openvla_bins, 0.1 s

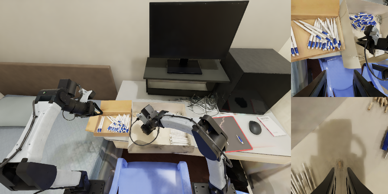R -4 214 830, -36 46 81, 66 -49 57, 18. L -251 84 658, 49 33 81, 87 -19 -45, 39. Camera 791, -3 -70 -72

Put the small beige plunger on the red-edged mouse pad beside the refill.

128 128 128 128 128 128 48 128 128 128 128 128 128 103
